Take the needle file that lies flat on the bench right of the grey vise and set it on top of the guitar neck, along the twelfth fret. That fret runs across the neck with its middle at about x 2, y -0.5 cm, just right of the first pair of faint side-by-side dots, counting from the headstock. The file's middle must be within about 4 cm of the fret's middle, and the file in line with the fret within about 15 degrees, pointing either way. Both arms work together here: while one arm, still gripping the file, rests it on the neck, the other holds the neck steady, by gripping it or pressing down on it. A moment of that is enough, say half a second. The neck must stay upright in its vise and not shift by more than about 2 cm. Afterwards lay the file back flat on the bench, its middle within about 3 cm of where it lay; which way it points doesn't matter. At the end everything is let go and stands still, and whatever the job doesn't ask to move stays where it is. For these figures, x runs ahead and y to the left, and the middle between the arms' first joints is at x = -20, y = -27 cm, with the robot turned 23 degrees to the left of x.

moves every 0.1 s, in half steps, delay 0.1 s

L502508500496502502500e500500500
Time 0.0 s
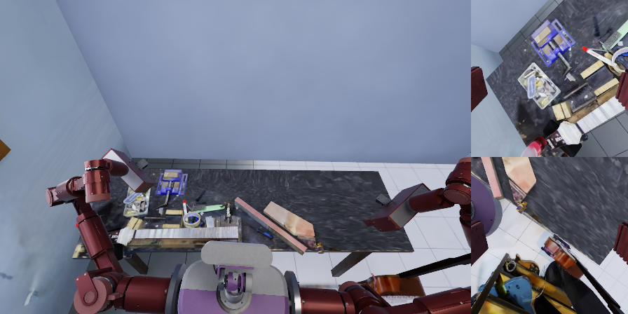C549 R622676342499595532580481557092e683665290 L413677382503584554574535442092e348676357

L508530504488510509500e500504500
L516560503477520519500e502504502
L522588501465528526500e506504504
L524610495456534529500e508506506
L523628487446538529500e510508507
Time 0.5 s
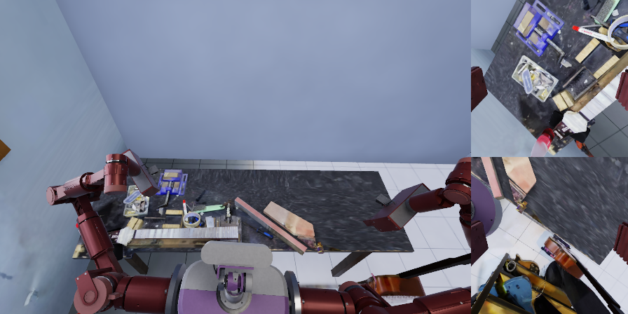C549 R622676342499595532580481557092e683665290 L418695382495594534552531421092e349676358

L519638475439540527500e513510509
L512642463437540522500e513514511
L505638452435538516500e511516509
L499628446434532510500e511516509
L495614442440526503500e511516509
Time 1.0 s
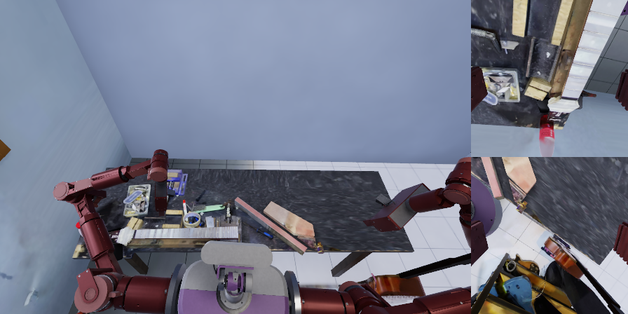C549 R622676342499595532580481557092e683665290 L421727373480597487518490402092e353678360

L493598444446520501500e509516510
L493578450456514498500e511514509
L494556462468508498500e506512506
L495532478480504499500e502510504
L498512492492500498500e500506500
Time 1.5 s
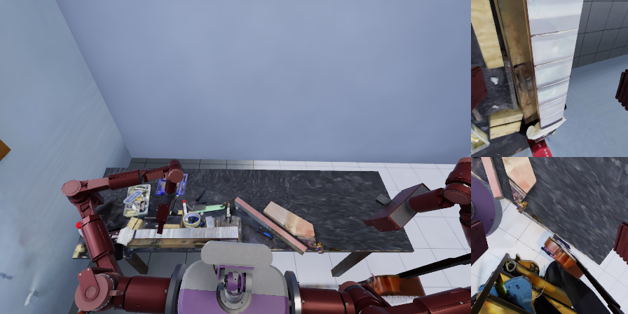C549 R622676342499595532580481557092e683665290 L419748360475585453503452412092e355681362

hold
hold
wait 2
R492504508e496496508
R468516532496496500500e490486531
R433534562490490499500e477472561
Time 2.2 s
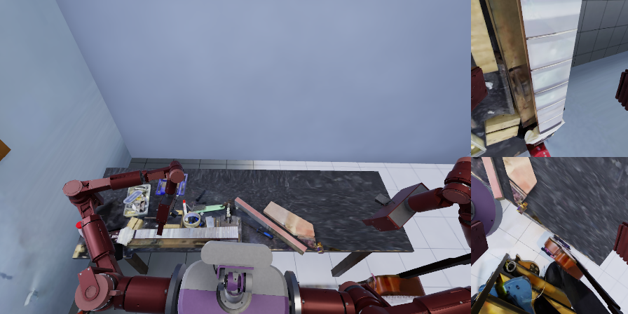C549 R620676343499595532579481558092e682664293 L419749360475584451502450413092e355682363

R403558586486488499500e463464590
R377586597482486497500e446464613
R355618596480484497500e429470630
R342646585480482495500e416482639
R337670565480480495500e400494642
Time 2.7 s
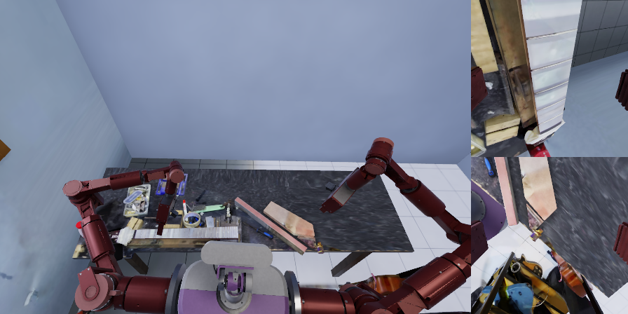C549 R590698366497598518572489569092e669657318 L419749360475584451502450413092e355682363

R340686537482478495500e389508634
R350692510484478493500e383522625
R365684488486478495500e380530609
R386666472488478497500e391534586
R410640465492480496500e404534567
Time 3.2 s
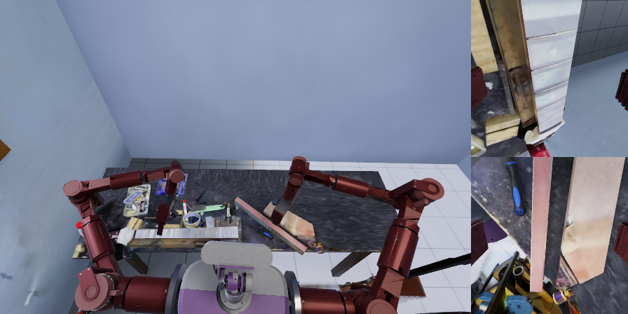C549 R549749371499600503555498583092e640661350 L419749360475584451502450413092e355682363

R434604466494486496500e424530546
R463560476496492498500e455518527
R485524489e484506509
R498504498
hold
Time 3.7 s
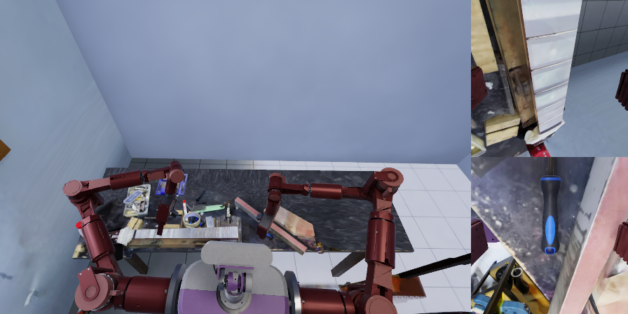C549 R540763366501600500549500587092e627665358 L419749360475584451502450413092e355682363

hold
hold
R502510498500500500460
R502518498500500500460
R502512498500500500460
R504502498500500500473
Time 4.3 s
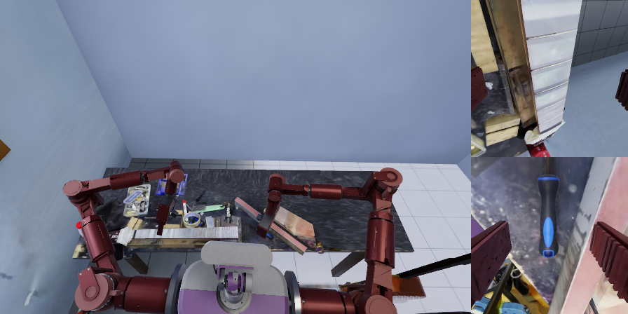C549 R540765366501600500550500587050e627666358 L419749360475584451502450413092e355682363

R504500498500500500488
hold
R502512500
R500522500
R500528500
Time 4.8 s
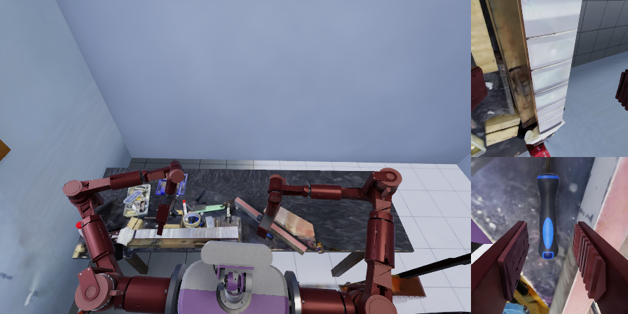C549 R541767366501600500550500587031e627667359 L419749360475584451502450413092e355682363

R500528500
R500528498 Le500514502
R500528498 Le500514502
R500528500
R500526500
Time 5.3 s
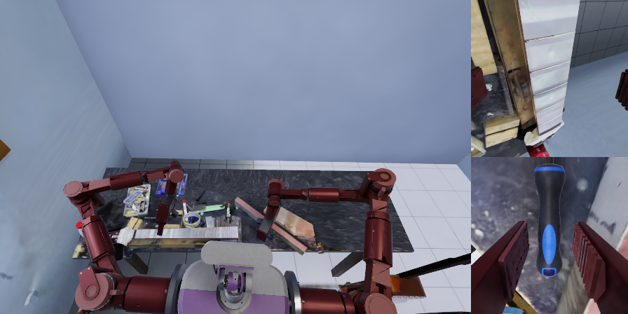C549 R541774366501600500549500587031e627670360 L420749359475584451502450413092e355683363

R500520500
R500516500
R500508500500500500477
R500502500500500500477
R500500500500500500491
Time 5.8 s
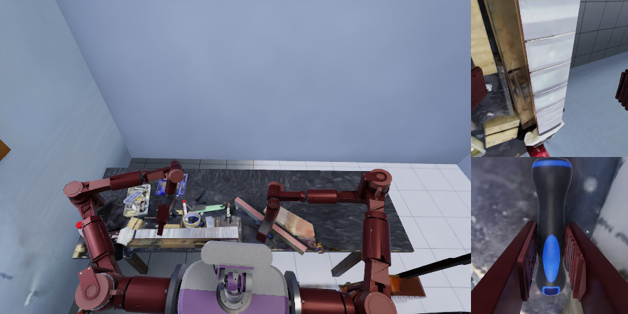C549 R541778366501600500549500587018e626673360 L420749359476584451502450413092e355684363

R500500500500500500491
R500500500500500500491
R500492500500506500490 L498508496500502500472
R500484500500514500490 L496514492500502500472
R500476500500516500490 L497516490500500500488
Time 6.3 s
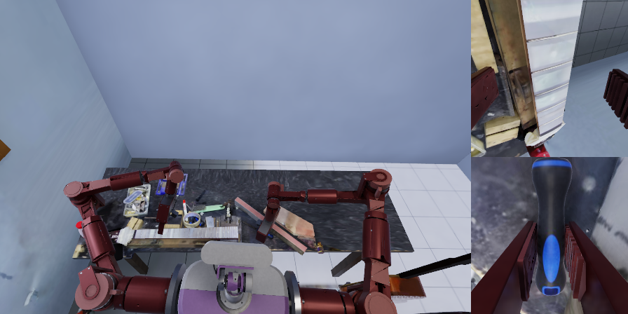C549 R541778366501600500552500585018e626672360 L419750359475584451502450413072e355684363

R500472500500518500490 L498514492
R500480500500512500490 L498510494
R500480500 L498510494e498520500
R500474500 L498512492e496522498
R500482500 L498508494
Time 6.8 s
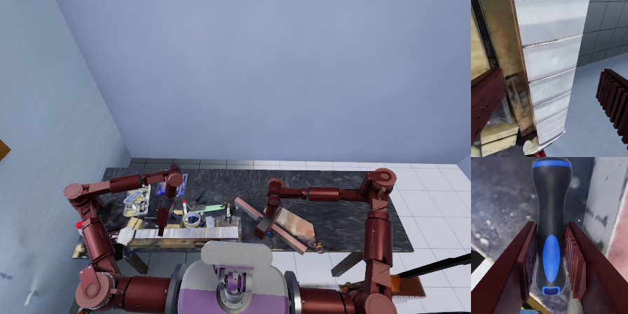C549 R541771366501600500561500579018e627669359 L419754357476584451502450413065e354687362

R500482500 L498508496500502500500
R500474500 L498512494
R500482502 L498508496
R500482500 L498506496
R500476500 L498510494
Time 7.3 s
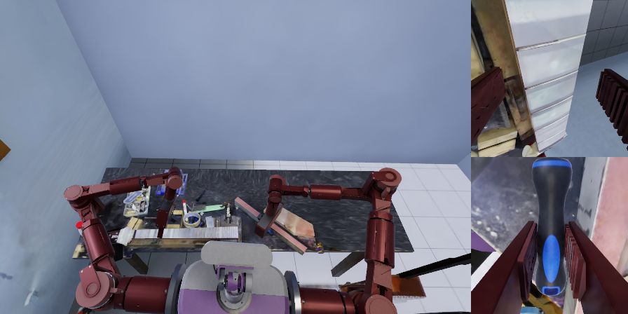C549 R541767366501600500562499579018e627666358 L418755356475584452502450413065e353689361

R498482500 L498508496e498520498
R500484500 L498506496e498520498
R500482500 L498508494
R500482500 L500506496
R500482500 L500504496
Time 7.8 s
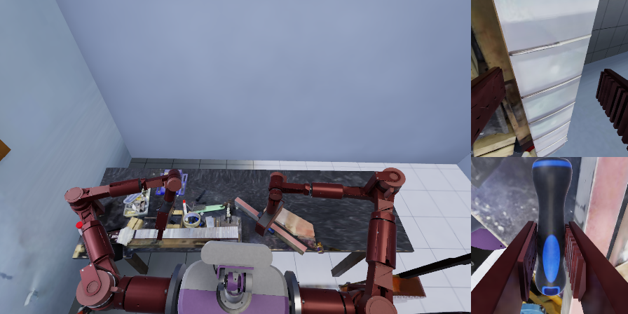C549 R541762366501600500562500579018e628664357 L417757355475584451501450413065e352692361

R500482500 L498504496
R500484500 L498506498
R500488500 L500504498
R500488500 L500504498e500518500
R500488500 L498504498e500520500
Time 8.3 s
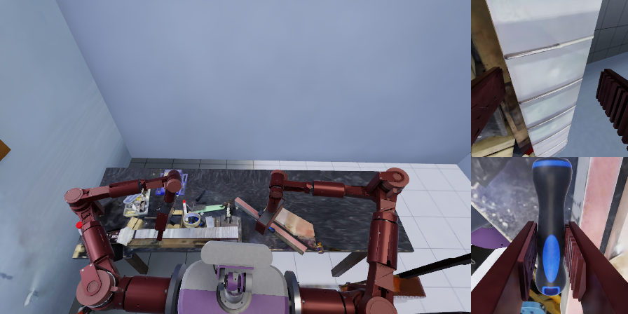C549 R541758366501600500562500579018e628662357 L417758354475584452501450413065e352693361

R500490500 L500504496
R500492500
R500492500 L500502500
R500492500 L498502500
R500492500 L500502498
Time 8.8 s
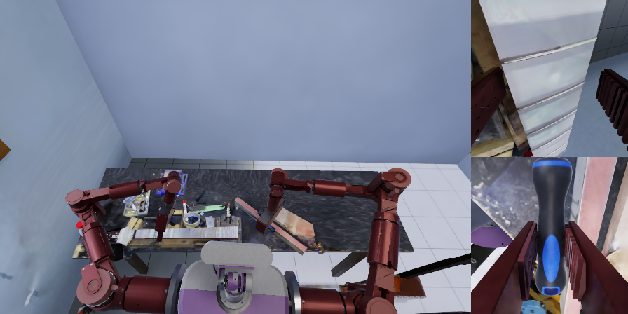C549 R541756366501600500562500579018e628661356 L417759354475584451502450413065e351696360

R500494500 L500502498500500500471e502516500
R500494500 L500502500500500500471e502518500
R500494500 L500502498500500500488
R500494500 L498502498500500500491
R500496500 L498502500500500500491
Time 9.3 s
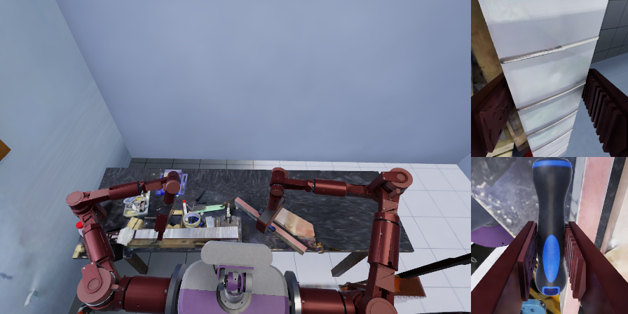C549 R541754366501600500561500579018e628660356 L417759354475584452502450413044e351698360

R500496500 L500502500500500500492
R500494500
R500494500
R500496500 L500502498e502516500
R500496500 Le502518500
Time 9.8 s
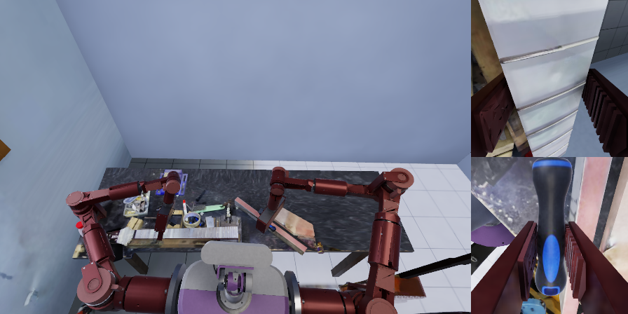C549 R541753366501600500561500579018e629660356 L417759354476584452501450413044e351698360

R500494500
R500494500 L498502500
hold
hold
hold
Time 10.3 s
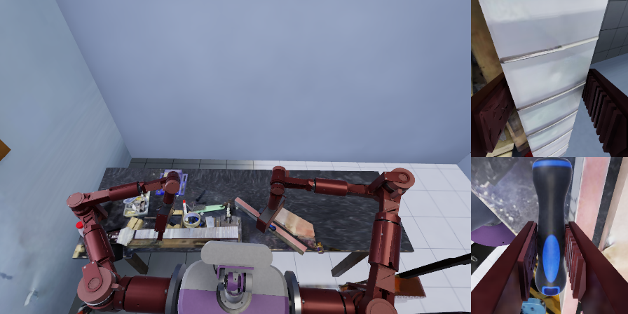C549 R541752366501600500561500579018e628659356 L417759354476584452501451413044e351700360

hold
R492500498500502502490e498498500
R468500496498510506490e484494505
R437500491497518510490e466490510
R411500485497524514490e449486513
R389498478495530518490e437482514
R372496473491536521490e427480512
R362496468487540521490e416478511
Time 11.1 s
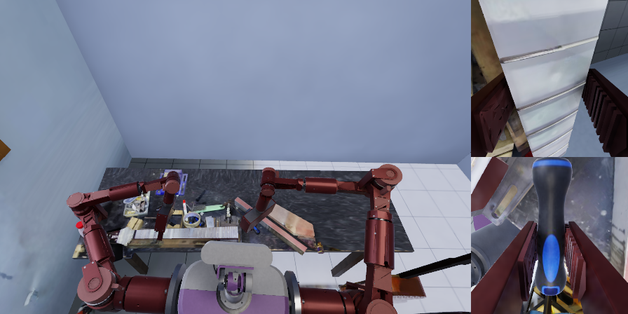C549 R519751362487599497577511563018e617656358 L417759354476584452501450413044e351700360

R358494462485542521490e410478507
R358492460483542521490e410480503
R363494458481540519490e412482499
R376494459481538517490e418486495
R392494462483534515490e427488492
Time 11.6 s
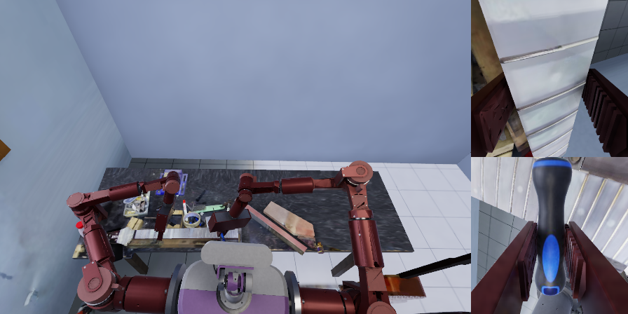C549 R483749352467594492590534526018e595651359 L417759354476584452501450413044e351700360

R410494467485528511490e439490491
R432496474488520509490e454494493
R461498486494512506490e474496495
R486500495e490498499
hold
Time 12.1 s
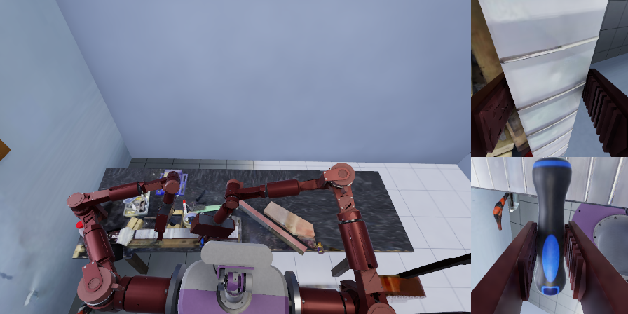C549 R465748346457590490590544504018e583649357 L417759354476584452501450413044e351700360

hold
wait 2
R498510498
R496518498502502500490
R498516498
R500514498
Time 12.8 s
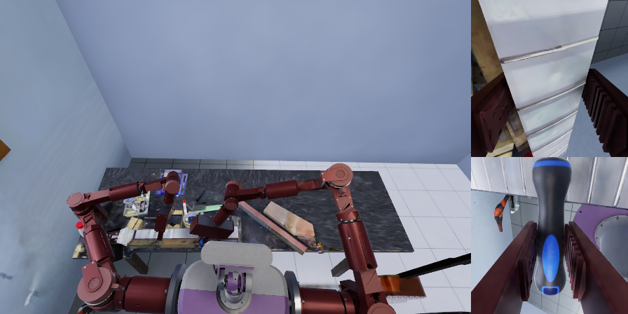C549 R464750346456590491590544503018e582649357 L417759354476584452502450413044e351700360

R500514500
R500514500e501522510
R500512500e503522512
R500510498
R500508500
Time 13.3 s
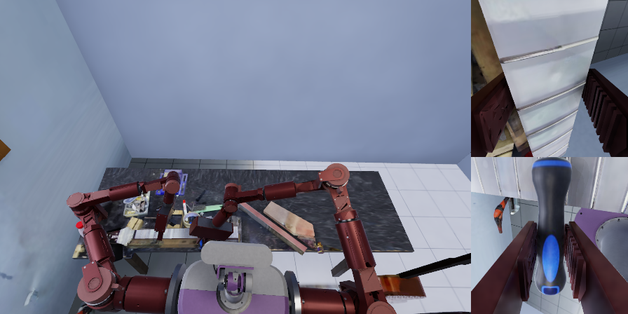C549 R463753346456589491589545503018e581652359 L417759354476584452502450413044e351700360

R500506500
R502504500
R502504502e502516508
R502504502e505520510
R502504500
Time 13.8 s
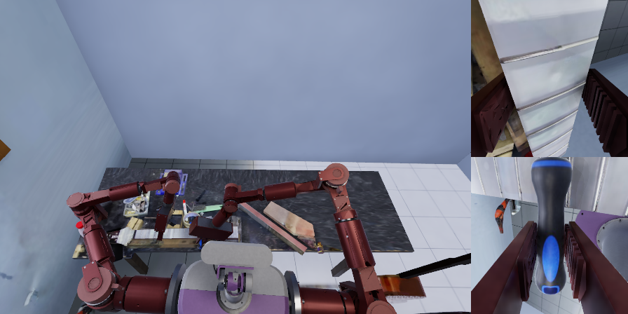C549 R463753346455589491589545503018e582654359 L417759354476584452502450413044e351700360

R502504502
R502504500
R502504502
R502504502
R502504502e504518508
R502492500e506514506
R502480500
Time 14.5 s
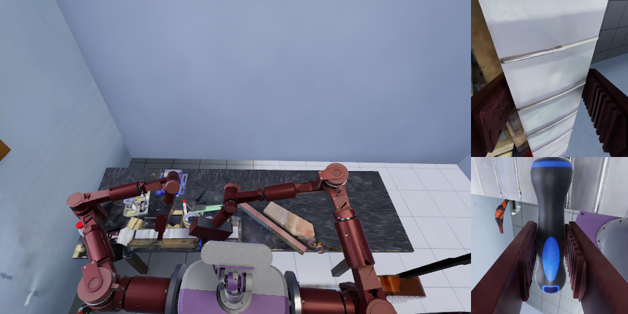C549 R463754346455589492589545503018e582656360 L417759354476584452502450413044e351700360

R502474500
R500472502
R500484500
R502496500
hold
